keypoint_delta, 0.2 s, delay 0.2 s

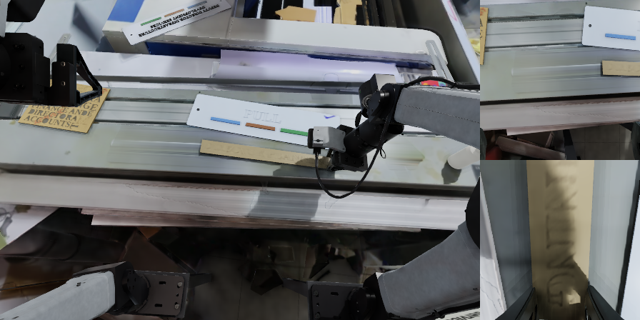R 219 550 247, -24 97 1, 16 3 99, 34. L -255 242 226, 5 87 48, 100 -1 -8, 98. Camera 565, -2 91 42, 100 3 0

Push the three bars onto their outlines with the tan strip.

R500498500494500479502500525 L500500500500500500500500500
